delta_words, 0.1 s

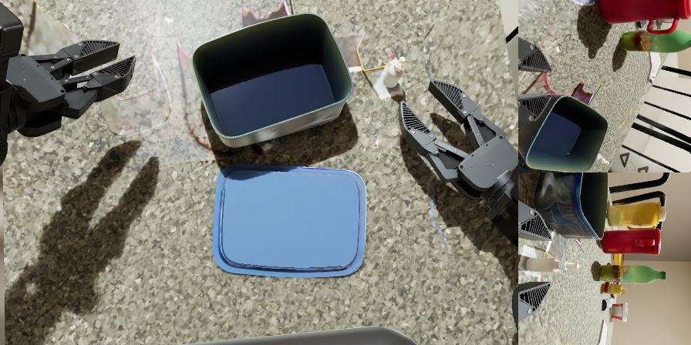R 247 840 312, -58 16 80, 81 0 59, 50. L -156 749 323, 63 54 56, 73 -14 -67, 27. Camera 894, 2 97 23, 100 -2 0

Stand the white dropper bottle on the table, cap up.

R right 19 up 42 near 26 tipaway 0 open 1 L right 0 tipaway 0 open 1
